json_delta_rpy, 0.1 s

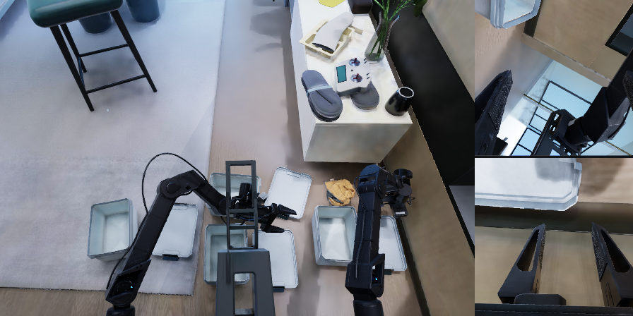R 327 -663 98, -8 -20 -98, 100 -7 -7, 42. L 230 -165 294, -12 -93 -34, 31 -36 88, 92. Camera -119 7 1291, 53 0 -85, -3 -100 -2

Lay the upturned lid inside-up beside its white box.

{"done": true}
